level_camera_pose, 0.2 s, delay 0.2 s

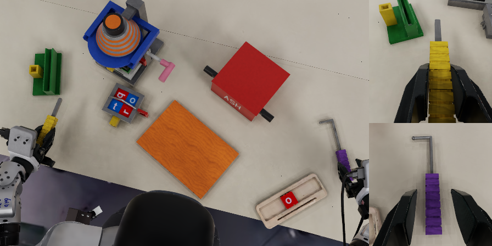R 378 876 114, -13 61 78, 99 0 16, 39. L -316 862 191, 26 50 83, 95 1 -31, 20. Camera 911, 0 97 23, 100 0 0
R595719278487561578599500516039 L421716298526550583595501469020

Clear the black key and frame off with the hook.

R595719278487561578599500517040 L432711304538550578590501456006
